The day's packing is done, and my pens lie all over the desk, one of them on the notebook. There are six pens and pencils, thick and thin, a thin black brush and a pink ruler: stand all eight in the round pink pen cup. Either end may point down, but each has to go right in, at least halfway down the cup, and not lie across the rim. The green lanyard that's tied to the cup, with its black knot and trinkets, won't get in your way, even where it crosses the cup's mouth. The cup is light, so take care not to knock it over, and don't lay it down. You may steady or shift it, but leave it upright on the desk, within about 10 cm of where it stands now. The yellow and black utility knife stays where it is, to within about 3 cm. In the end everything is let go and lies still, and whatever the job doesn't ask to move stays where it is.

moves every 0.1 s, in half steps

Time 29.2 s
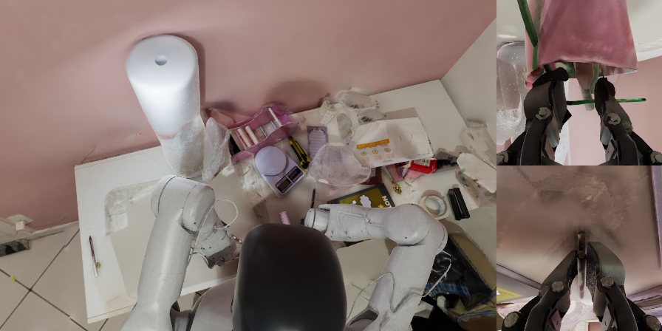C568 R569824322503599516402500518008e606696290 L457796323458572555419497442026e470674300

Le486506507
L502504496
hold
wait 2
R496484498496504500493 L502484496
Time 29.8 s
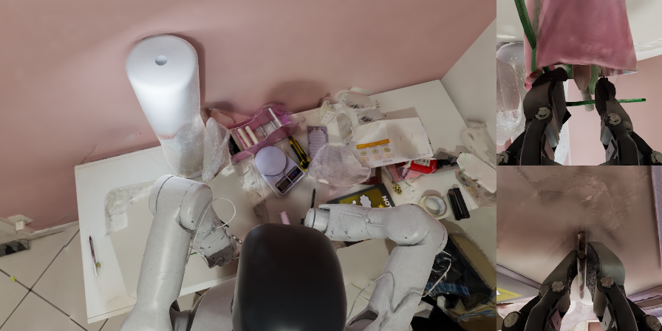C568 R570824322503599515402500519008e606695290 L457796322457572555419496442027e468673300

R492470497494510500493 L503470492
R463438490486522503493 L485436491496500496500
R443416480476534506493 L467410490491500493500
R417410485475540510493 L435434490472500478507e353388433
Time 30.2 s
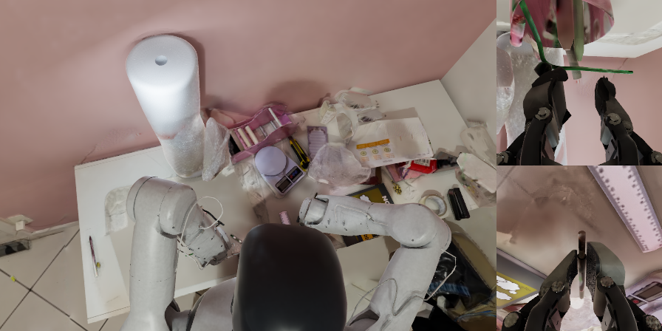C568 R564814318504600503406503535008e606691289 L454786320459576551419496442027e462661295

R407416486475544512493e460456507 L409472484456500465507e308412416
R401422490475546516493e450456509 L396498471449492461500
R406424496475544514493 L407514464445492461500
R402430498475546518493 L415528459445494461500
